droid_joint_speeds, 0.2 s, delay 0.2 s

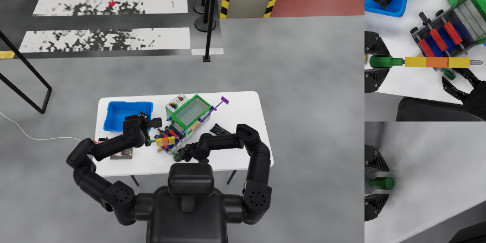R joints -79 -23 116 -96 85 -30 26, 381 60 20, 25 43 -87, -87 50 0, 40. L joints -70 59 -75 -127 -15 78 -93, 396 229 213, 1 -4 -100, -98 -18 0, 24. Camera -93 15 1377, 47 1 -88, 1 -100 -1

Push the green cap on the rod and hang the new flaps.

[-0.05, -0.08, -0.01, -0.12, -0.03, -0.02, 0.03, 0.92, 0.00, 0.00, 0.00, 0.00, 0.00, 0.00, 0.00, 0.92]
